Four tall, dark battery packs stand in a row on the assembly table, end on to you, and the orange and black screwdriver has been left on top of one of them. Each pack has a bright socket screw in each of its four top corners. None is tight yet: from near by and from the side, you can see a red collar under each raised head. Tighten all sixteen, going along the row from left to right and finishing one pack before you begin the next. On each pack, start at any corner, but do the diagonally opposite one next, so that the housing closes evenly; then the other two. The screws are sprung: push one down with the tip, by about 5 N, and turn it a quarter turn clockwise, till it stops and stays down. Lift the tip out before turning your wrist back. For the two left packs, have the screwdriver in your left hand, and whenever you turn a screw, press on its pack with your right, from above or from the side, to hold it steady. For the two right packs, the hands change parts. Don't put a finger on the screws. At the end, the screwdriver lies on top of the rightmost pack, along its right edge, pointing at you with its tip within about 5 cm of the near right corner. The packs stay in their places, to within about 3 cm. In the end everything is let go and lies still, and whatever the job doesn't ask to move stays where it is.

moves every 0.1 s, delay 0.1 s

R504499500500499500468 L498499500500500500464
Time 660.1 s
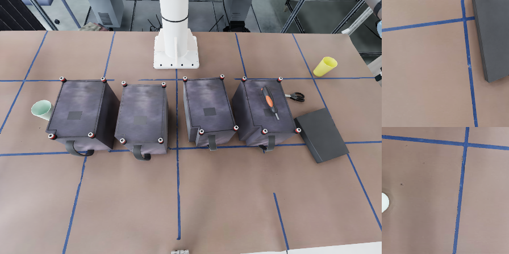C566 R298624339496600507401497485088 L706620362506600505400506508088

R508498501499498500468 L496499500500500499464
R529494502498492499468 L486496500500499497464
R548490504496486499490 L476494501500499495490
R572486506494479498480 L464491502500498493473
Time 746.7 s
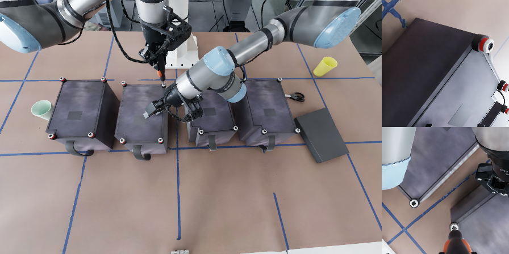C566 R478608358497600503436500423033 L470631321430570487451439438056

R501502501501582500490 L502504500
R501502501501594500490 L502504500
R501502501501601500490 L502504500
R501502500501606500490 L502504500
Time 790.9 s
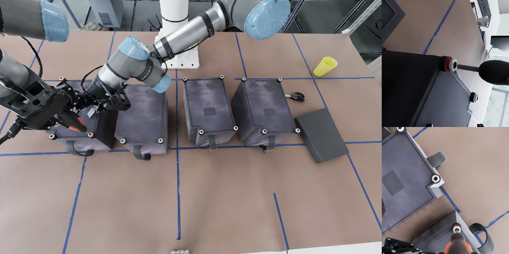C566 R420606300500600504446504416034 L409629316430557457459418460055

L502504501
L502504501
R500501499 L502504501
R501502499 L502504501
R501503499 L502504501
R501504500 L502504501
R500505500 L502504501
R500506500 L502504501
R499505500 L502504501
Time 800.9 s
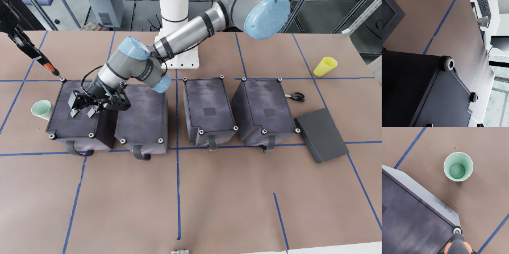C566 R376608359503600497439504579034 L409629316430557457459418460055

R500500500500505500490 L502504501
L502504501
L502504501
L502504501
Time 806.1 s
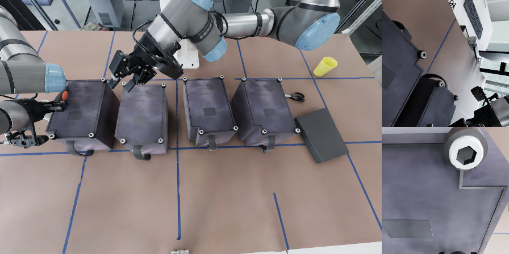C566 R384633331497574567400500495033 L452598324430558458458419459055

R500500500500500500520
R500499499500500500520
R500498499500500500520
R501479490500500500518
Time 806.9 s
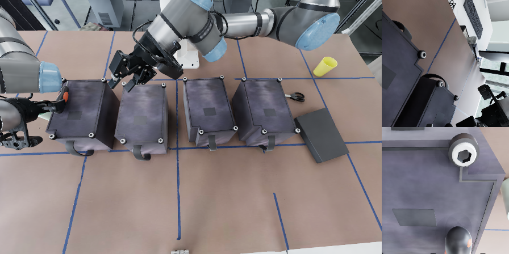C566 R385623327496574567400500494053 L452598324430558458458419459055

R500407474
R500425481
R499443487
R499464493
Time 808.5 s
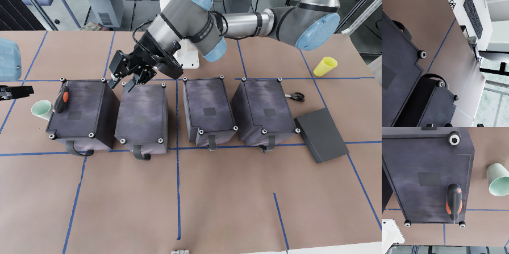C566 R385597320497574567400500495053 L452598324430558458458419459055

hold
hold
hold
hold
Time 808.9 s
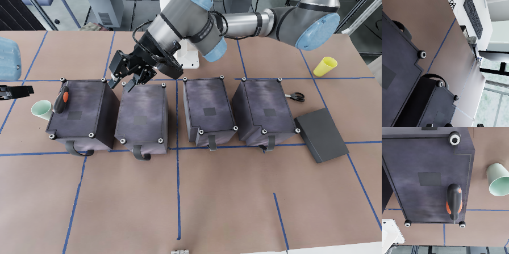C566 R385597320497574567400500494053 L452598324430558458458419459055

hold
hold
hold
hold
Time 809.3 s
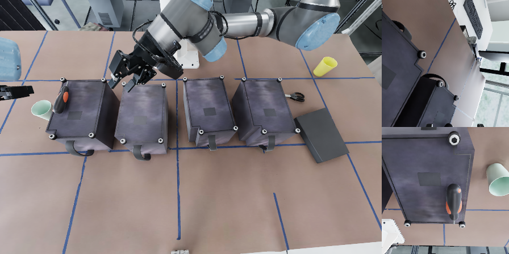C566 R385597320497574567400500495053 L452598324430558458458419459055

done
